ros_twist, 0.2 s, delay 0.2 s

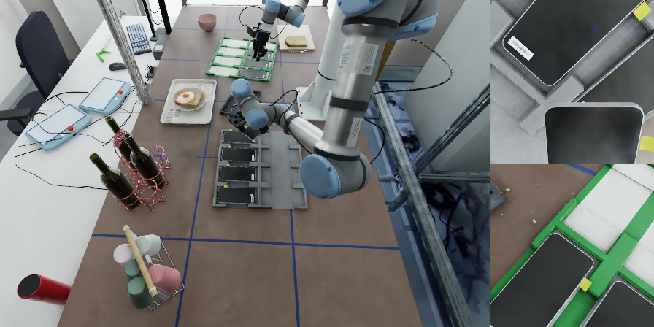R 359 -326 72, 26 15 -95, 49 -87 -1, 37. L 346 274 84, -23 -23 -94, 71 -70 0, 76. Camera 369 1127 995, 3 -58 -82, -100 -4 -1

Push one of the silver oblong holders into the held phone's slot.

right_twist: {linear: {x: 0.077, y: 0.223, z: 0.002}, angular: {x: -0.27, y: 0.14, z: 1.09}}
right_gripper: {position: 0.013}
left_twist: {linear: {x: 0.095, y: 0.005, z: -0.002}, angular: {x: -0.03, y: 0.00, z: 1.07}}
left_gripper: {position: 0.036}
